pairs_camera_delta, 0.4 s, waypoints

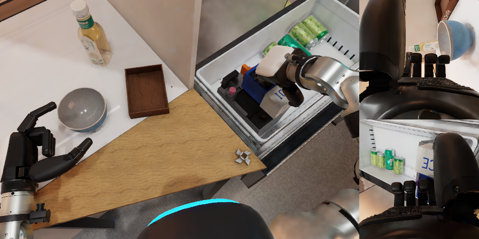R 264 -71 652, 10 57 82, -59 -63 51, 61, tips -67 61 190, -70 140 196, -56 85 122, -74 95 117, -93 101 109. L -236 12 507, 68 -72 14, 74 66 -15, 97, tips -25 -37 201, -26 -152 207, -29 -83 134, -49 -88 131, -70 -93 128. Camera 630, 0 -41 -91

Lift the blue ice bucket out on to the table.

R: position x=-4 y=-9 z=-9 rotation rx=+1.5 ry=-1.3 rz=+0.6 grip=-16 thumb thumb_x=+0 thumb_y=+0 thumb_z=+0 index index_x=+0 index_y=+0 index_z=+0 | L: position x=+0 y=+0 z=+0
